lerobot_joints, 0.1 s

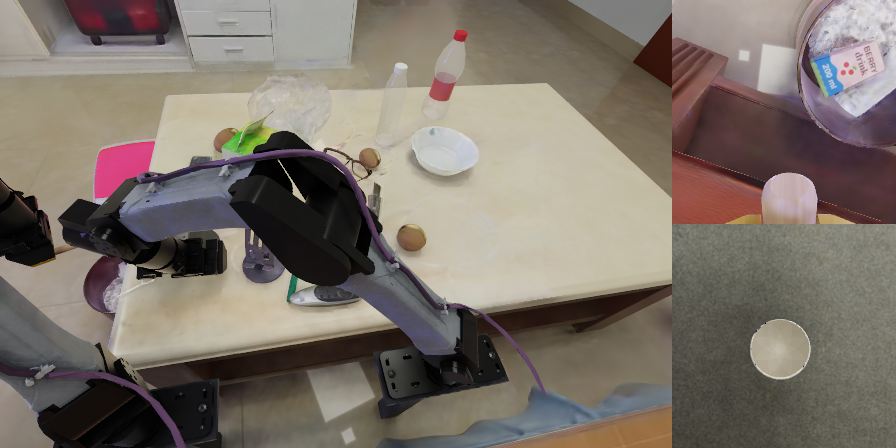R joints 66 136 108 -56 23 69, 251 181 20, 39 -7 -92, -7 -100 5, 86. L joints 33 109 75 -56 -1 -80, 286 418 48, -2 2 -100, 92 39 -1, 12. Camera -101 6 565, 59 -17 -79, -18 -98 7
{"right_j1.pos": 66.1, "right_j2.pos": 136.2, "right_j3.pos": 108.0, "right_j4.pos": -56.1, "right_j5.pos": 22.5, "right_j6.pos": 68.6, "right_grip.pos": 92, "left_j1.pos": 32.7, "left_j2.pos": 109.2, "left_j3.pos": 75.1, "left_j4.pos": -56.2, "left_j5.pos": -1.5, "left_j6.pos": -80.3, "left_grip.pos": 13}

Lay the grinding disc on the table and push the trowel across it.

{"right_j1.pos": 66.6, "right_j2.pos": 134.8, "right_j3.pos": 105.9, "right_j4.pos": -53.6, "right_j5.pos": 22.1, "right_j6.pos": 69.2, "right_grip.pos": 81, "left_j1.pos": 32.7, "left_j2.pos": 109.2, "left_j3.pos": 75.1, "left_j4.pos": -56.2, "left_j5.pos": -1.5, "left_j6.pos": -80.3, "left_grip.pos": 0}
